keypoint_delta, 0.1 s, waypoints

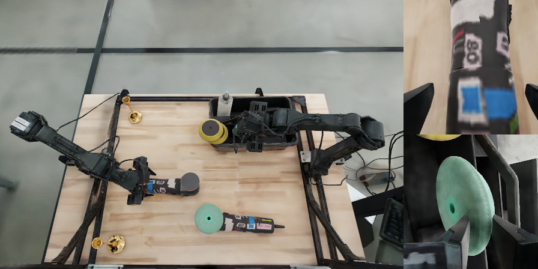R 185 876 447, -21 84 51, 9 -50 86, 18. L -210 988 236, 64 76 -2, -3 -1 -100, 80. Camera 1040, -1 91 42, 100 1 0

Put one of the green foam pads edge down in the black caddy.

R493512504499495506496515476 L496487499499500497498500506
